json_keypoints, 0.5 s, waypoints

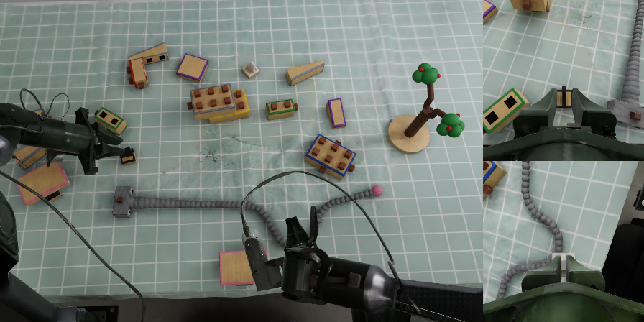R 124 -131 93, 27 -15 -95, -94 -27 -23, 5. L 367 244 70, 16 -63 -76, -97 -24 0, 19. Camera 3 -12 856, 38 -1 -93, -3 -100 0
{"right": {"points": [91.4, -112.2, 207.3, 136.2, -127.3, 96.3, 112.5, -134.1, 90.5]}, "left": {"points": [348.2, 319.2, 162.0, 347.8, 239.1, 70.5, 386.0, 248.7, 70.4]}}

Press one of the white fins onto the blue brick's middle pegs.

{"right": {"points": [98.7, -109.4, 210.2, 136.5, -123.9, 96.8, 117.1, -126.1, 92.4]}, "left": {"points": [348.3, 319.0, 162.1, 347.9, 238.9, 70.6, 386.1, 248.5, 70.5]}}
